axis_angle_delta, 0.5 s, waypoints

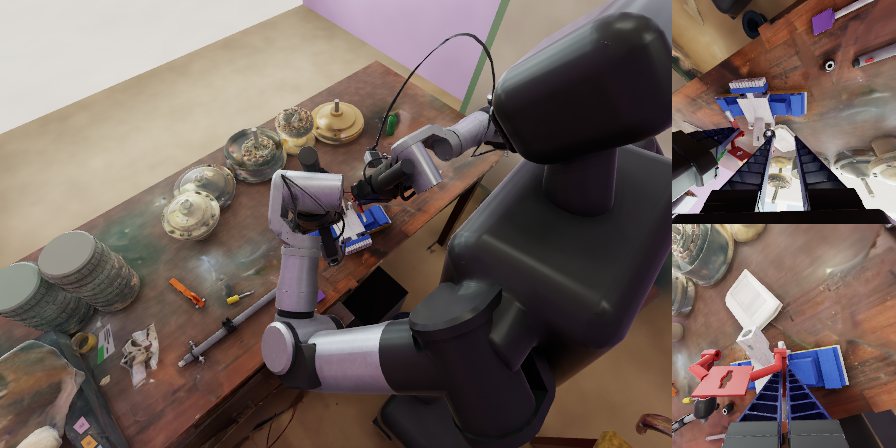R 401 -86 95, 50 3 -86, -51 -80 -33, 8. L 398 75 162, 16 -25 -96, 47 87 -14, 34. Camera 49 386 910, 37 -39 -85, -72 -69 0

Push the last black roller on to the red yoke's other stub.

right rotation: 0.58 -0.81 -0.05 0.1; gripper: 0.0
left position: -0.7 9.0 -10.7; rotation: 0.66 0.75 0.06 30.9; gripper: 4.2
